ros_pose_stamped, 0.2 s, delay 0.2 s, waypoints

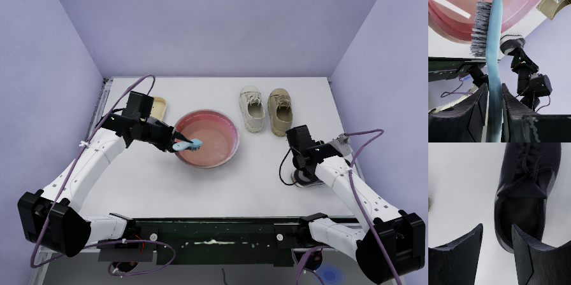R 240 -341 108, 40 -63 -67, -91 -38 -18, 34. L 254 97 213, 25 -63 -73, 71 -40 58, 16. Camera -111 12 849, 50 0 -86, 0 -100 0
right_pose: {position: {x: 0.2401, y: -0.3405, z: 0.1082}, orientation: {x: 0.741, y: -0.534, z: 0.377, w: 0.153}}
right_gripper: {position: 0.0342}
left_pose: {position: {x: 0.2545, y: 0.0968, z: 0.2132}, orientation: {x: 0.835, y: 0.413, z: -0.032, w: 0.363}}
left_gripper: {position: 0.0162}

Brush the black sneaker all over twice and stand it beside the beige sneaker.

right_pose: {position: {x: 0.2500, y: -0.3506, z: 0.0682}, orientation: {x: 0.734, y: -0.545, z: 0.375, w: 0.152}}
right_gripper: {position: 0.0346}
left_pose: {position: {x: 0.2544, y: 0.0967, z: 0.2136}, orientation: {x: 0.836, y: 0.411, z: -0.034, w: 0.363}}
left_gripper: {position: 0.0000}
